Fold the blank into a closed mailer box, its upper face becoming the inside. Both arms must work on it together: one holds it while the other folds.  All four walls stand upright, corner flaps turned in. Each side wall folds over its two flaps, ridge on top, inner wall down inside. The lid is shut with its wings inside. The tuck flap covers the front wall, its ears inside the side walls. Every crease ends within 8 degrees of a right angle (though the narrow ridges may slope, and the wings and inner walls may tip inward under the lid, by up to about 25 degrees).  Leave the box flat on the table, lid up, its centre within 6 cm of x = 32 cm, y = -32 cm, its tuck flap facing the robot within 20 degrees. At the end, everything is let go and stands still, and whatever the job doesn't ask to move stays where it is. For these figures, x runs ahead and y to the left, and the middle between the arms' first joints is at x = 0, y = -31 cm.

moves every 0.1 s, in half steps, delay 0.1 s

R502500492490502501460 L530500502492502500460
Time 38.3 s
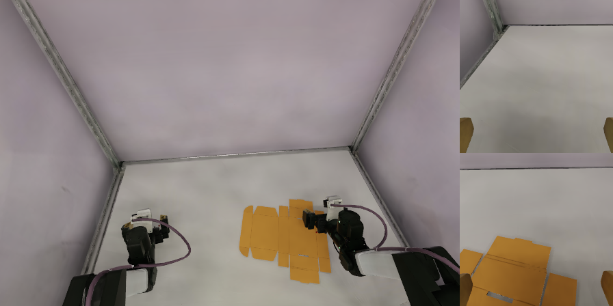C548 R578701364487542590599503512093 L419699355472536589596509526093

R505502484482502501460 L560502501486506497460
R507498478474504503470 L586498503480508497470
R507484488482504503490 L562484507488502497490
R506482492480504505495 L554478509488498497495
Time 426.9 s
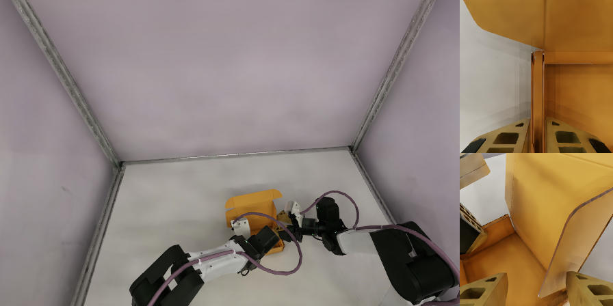C548 R534701350412536530536511593041 L503715337488583555598500521007

R498506496
R496502496
R496502496
R494502496
R496502498
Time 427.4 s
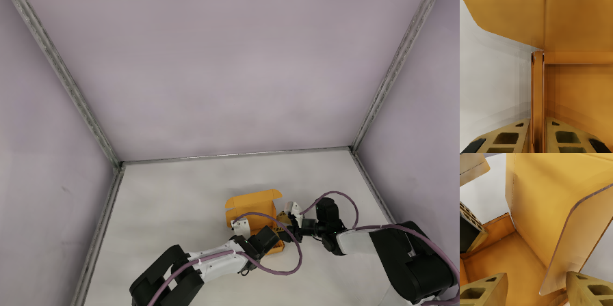C548 R534702350412536530536511593041 L503715337488583555598500521007

hold
hold
hold
hold
R496500498
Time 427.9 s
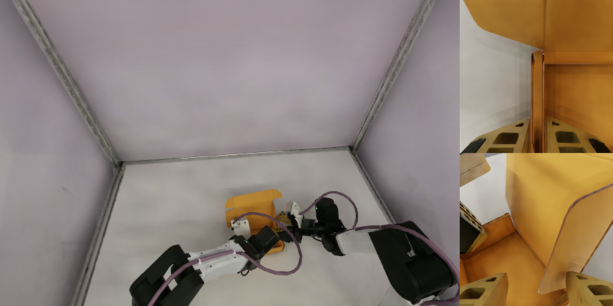C548 R533702350412536530536511593041 L503715337488583555598500521007

hold
hold
hold
hold
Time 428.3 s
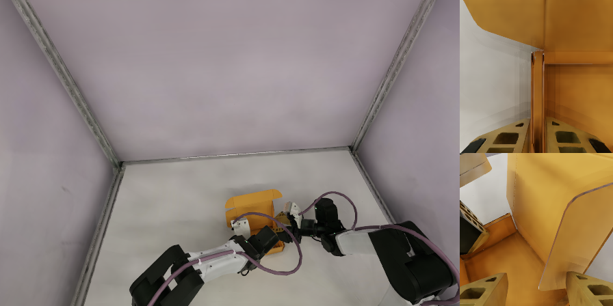C548 R533702349412536530536512593041 L503715337488583555598500521007

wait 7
L500500500500500500508
L500500500500500500508
L500500500500500500505
hold
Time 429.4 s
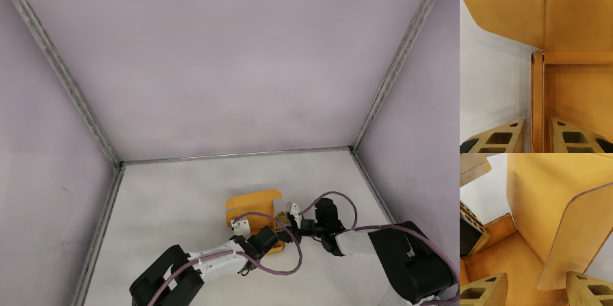C548 R533702349412536530536512593041 L503715337488583555598500521014

hold
hold
L500500500500500500506
L500500500500500500507
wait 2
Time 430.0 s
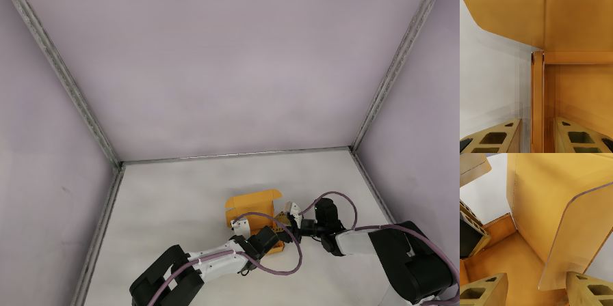C548 R533702349412536530536512593041 L503715337488583555598500521020

hold
hold
L500500500500500500511
L500500500500500500511
L500500500500500500506
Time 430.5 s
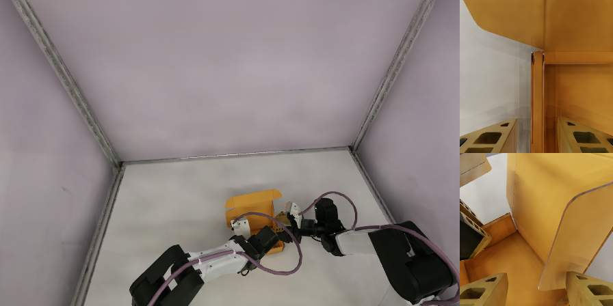C548 R533702349412536530536512593041 L503715337488583555598500521027

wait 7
R504500500 L498494504
R510498501 L498488506
R518496497 L498480504
R524492493 L500472504
R531488486509494490500 L500462502
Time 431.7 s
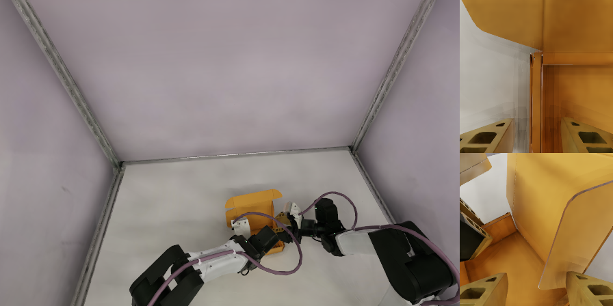C548 R533702349412537530536512592041 L503715337488583555598500521030

R533480478517488479500 L500454500
R524482459510492470500 L498444496
R517490447498500464500 L498436494
R512504459492504472500 L470432490504504496516
